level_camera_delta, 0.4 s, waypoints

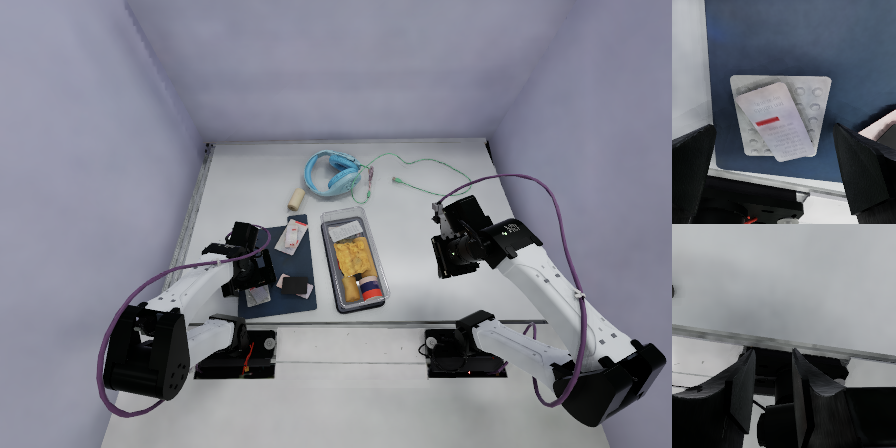R 280 694 269, -6 96 29, 98 0 22, 29. L -248 826 271, -10 98 20, 94 3 33, 94. Camera 846, 0 86 51, 100 0 0

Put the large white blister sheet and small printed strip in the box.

R500500500500500500499 L504504504502501498478
